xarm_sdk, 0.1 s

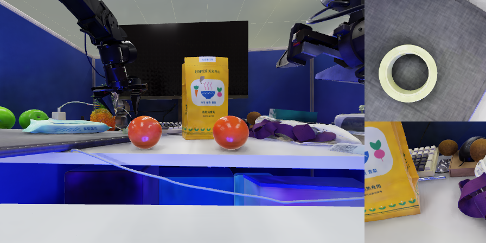R 250 -246 161, 98 20 -5, 19 -96 -21, 88. L 451 175 96, 41 -5 -91, -12 -99 1, 74. Camera -72 -25 66, 100 3 -1, 3 -100 -1
right.set_servo_cartesian([250.4, -246.1, 160.8, -102.2, -77.6, -66.4])
right.set_gripper_position(850)
left.set_servo_cartesian([450.6, 175.1, 96.0, 179.6, -24.5, -6.5])
left.set_gripper_position(712)

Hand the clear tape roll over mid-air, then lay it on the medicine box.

left.set_servo_cartesian([461.4, 175.2, 85.2, 179.7, -24.5, -6.4])
left.set_gripper_position(698)
